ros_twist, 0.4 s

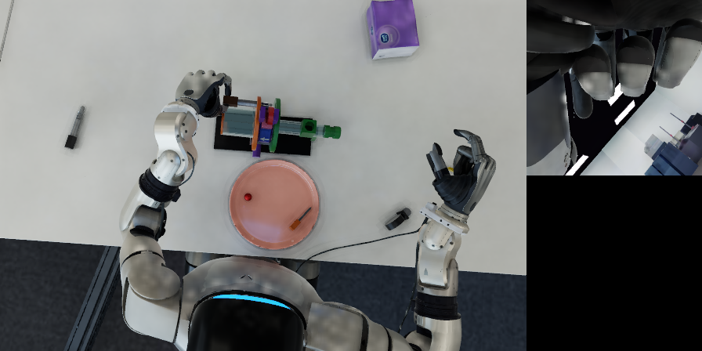R 302 -279 269, 80 56 -20, -57 63 -53, 28, tips -12 -77 125, -13 -118 124, -1 -82 78, 13 -84 74, 29 -88 66. L 359 89 136, 4 -65 -76, 100 7 0, 15, tips 22 77 131, 19 104 130, 20 80 83, 32 82 74, 44 86 63. Camera 132 -11 899, 12 2 -99, 13 -99 0

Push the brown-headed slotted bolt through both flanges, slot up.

right_twist: {linear: {x: 0.000, y: 0.000, z: 0.000}, angular: {x: 0.00, y: 0.00, z: 0.00}}
right_gripper: {position: 0.031}
right_thumb: {thumb_x: 0.000, thumb_y: 0.000, thumb_z: 0.000}
right_index: {index_x: 0.000, index_y: 0.000, index_z: 0.000}
right_middle: {middle_x: 0.000, middle_y: 0.000, middle_z: 0.000}
right_ring: {ring_x: 0.000, ring_y: 0.000, ring_z: 0.000}
right_little: {little_x: 0.000, little_y: 0.000, little_z: 0.000}
left_twist: {linear: {x: 0.001, y: -0.019, z: -0.001}, angular: {x: 0.00, y: 0.00, z: 0.00}}
left_gripper: {position: 0.000}
left_thumb: {thumb_x: 0.000, thumb_y: 0.000, thumb_z: 0.000}
left_index: {index_x: 0.000, index_y: 0.000, index_z: 0.000}
left_middle: {middle_x: 0.000, middle_y: 0.000, middle_z: 0.000}
left_ring: {ring_x: 0.000, ring_y: 0.000, ring_z: 0.000}
left_little: {little_x: 0.000, little_y: 0.000, little_z: 0.000}
